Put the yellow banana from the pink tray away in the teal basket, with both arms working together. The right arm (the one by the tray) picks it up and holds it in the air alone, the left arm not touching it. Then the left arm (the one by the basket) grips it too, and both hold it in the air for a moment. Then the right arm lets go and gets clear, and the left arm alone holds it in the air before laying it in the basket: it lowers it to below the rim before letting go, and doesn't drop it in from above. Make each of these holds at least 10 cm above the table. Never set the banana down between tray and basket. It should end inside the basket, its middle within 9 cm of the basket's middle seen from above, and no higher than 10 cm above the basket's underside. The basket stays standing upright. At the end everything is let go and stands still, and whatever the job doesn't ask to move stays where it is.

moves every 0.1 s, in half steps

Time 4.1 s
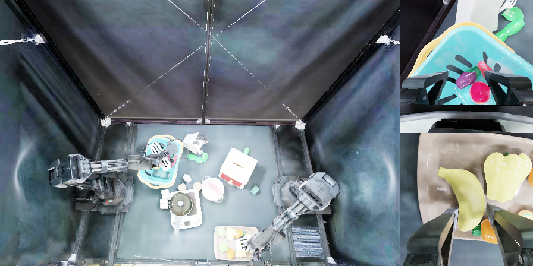C564 R556803252499600499401499487031 L458783360530579554446468578062

R506508508501502499467
R507508510503502497472
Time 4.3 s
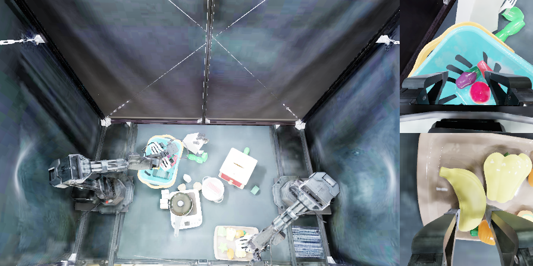C564 R556803252499600499401499487028 L458783360530579554446468578062

R506506508501500499473
R505506507501500499473
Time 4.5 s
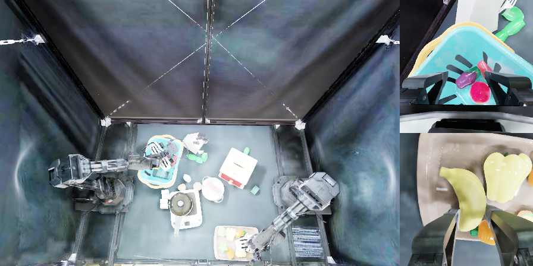C564 R556803252499600499401499487028 L458783360530579554446468578062

R506506508
R505506507
R505506507
R505506507
R505506507
R505506507
R505506507
R505504507
R505506507
R505506507
R505504507
R505506507
R505506507
R505480507 L500478500
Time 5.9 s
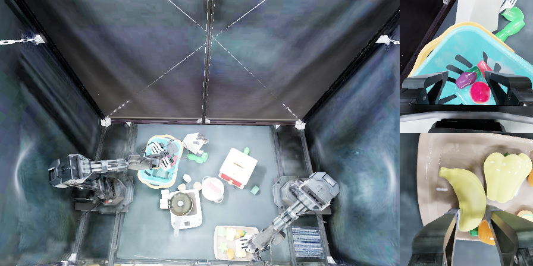C564 R556803252499600499401499487028 L458783360530579553446468578062

R506458508 L500458500
R495416512501502501490 L504418496497496492500
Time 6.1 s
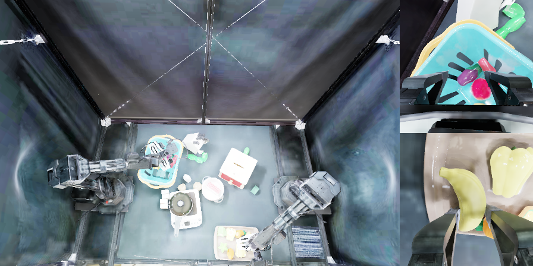C564 R558800253501600501401502487028 L456781359528580553447467578062

R479380511498502509490 L510388493492492485500
R450370530497506519490 L509390481483486471500
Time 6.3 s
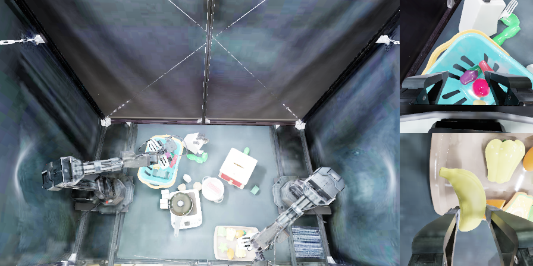C564 R557791255499600502401500487028 L457772358530581551444472578062

R429376554497508524490 L509402470474480460500
R411390573498508528490 L507424466470476456500
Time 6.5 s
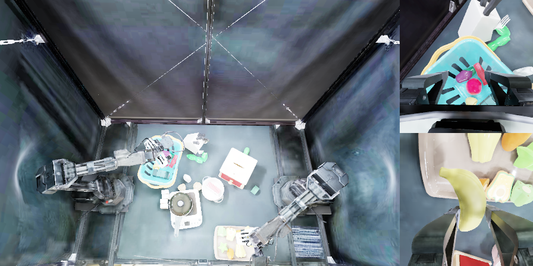C564 R553784258495600502401495489028 L457767356534581548438481576062

R403398582498510531490 L508436464469476457500
R399410586498510531490 L508442464469476457495
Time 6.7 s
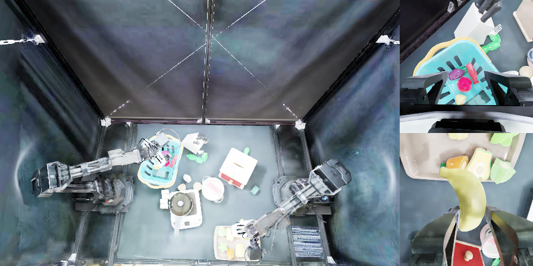C564 R543775267486599502401486492028 L457762352542581541430500571061

R396414589497510533490 L507446463470476456495
R394422595499510534490 L507450463470476456500
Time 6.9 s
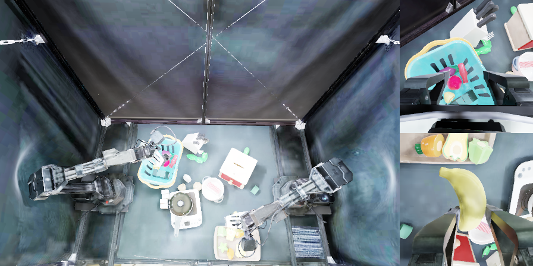C564 R535769275478598502403478494028 L457757349549579537426516565058

R392426596500510535490 L504456463469478457500
R391436598500510535490 L501462463469478460500
